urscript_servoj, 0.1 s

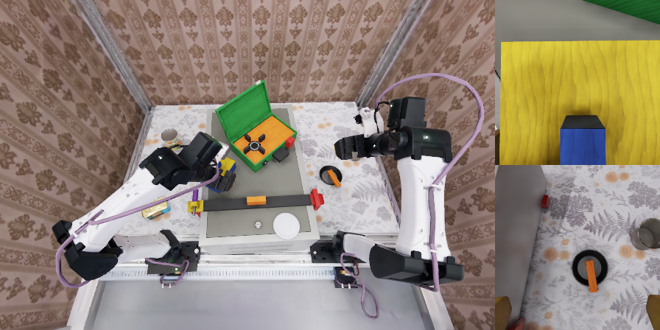R joints -10 70 90 -77 -12 -18, 270 -311 302, 56 12 -82, 22 -98 0, 93. L joints -49 70 77 -69 -8 -15, 213 123 238, 42 -23 -88, -47 -88 0, 92. Camera -108 3 845, 50 3 -87, 0 -100 -3
servoj([-0.1749, 1.2148, 1.5706, -1.3436, -0.2092, -0.3073]) # right
rq_move(1) # right
servoj([-0.8533, 1.2176, 1.3497, -1.2058, -0.1448, -0.2657]) # left
rq_move(4) # left

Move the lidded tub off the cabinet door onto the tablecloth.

servoj([-0.8540, 1.2094, 1.3421, -1.1840, -0.1471, -0.2552]) # left
rq_move(1) # left
